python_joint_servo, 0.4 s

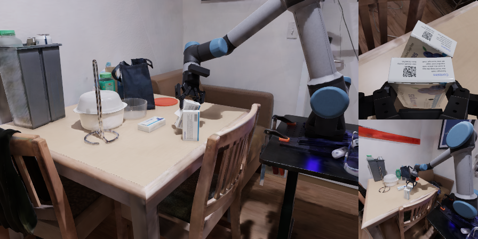R joints -183 -68 106 -109 -55 207, 507 255 111, -24 59 -77, 63 70 34, 57. Camera 45 1229 446, 44 -83 -34, -89 -46 0
arm.servo_j([-3.186, -1.192, 1.856, -1.906, -0.952, 3.617])
arm.gripper.move(0.057)

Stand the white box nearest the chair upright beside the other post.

arm.servo_j([-3.201, -1.168, 1.844, -1.838, -0.924, 3.885])
